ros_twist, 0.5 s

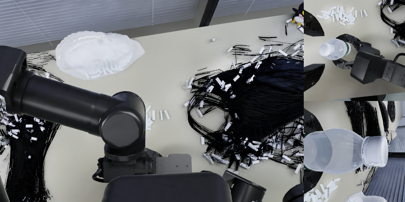R 150 65 91, 40 80 -45, 90 -45 0, 62. L 144 54 257, -1 0 -100, -99 12 1, 55. Camera 142 5 1207, 16 -2 -99, -14 -99 0

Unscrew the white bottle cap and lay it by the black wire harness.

right_twist: {linear: {x: 0.001, y: 0.001, z: 0.000}, angular: {x: 0.00, y: 0.00, z: 0.00}}
right_gripper: {position: 0.021}
left_twist: {linear: {x: 0.001, y: -0.007, z: -0.052}, angular: {x: 0.00, y: 0.00, z: 0.00}}
left_gripper: {position: 0.050}
